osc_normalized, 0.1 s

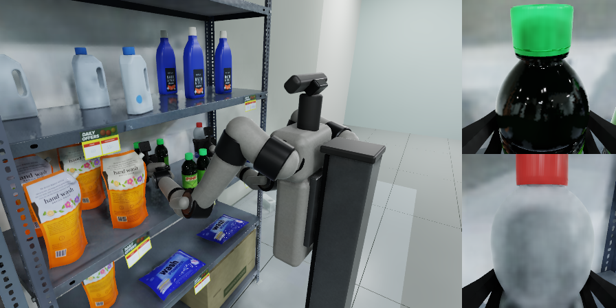R 732 -242 141, 95 -28 17, -28 -96 0, 63. L 759 103 122, 98 -20 3, -20 -98 0, 63. Base. Camera -268 679 552, 61 -72 -34, -76 -65 0

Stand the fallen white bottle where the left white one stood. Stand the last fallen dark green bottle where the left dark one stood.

[-0.003, -0.022, -0.005, 0.006, -0.006, -0.013, 0.49, 0.001, 0.002, -0.017, 0.007, -0.001, 0.001, 0.49, 0.000, 0.000, 0.000]
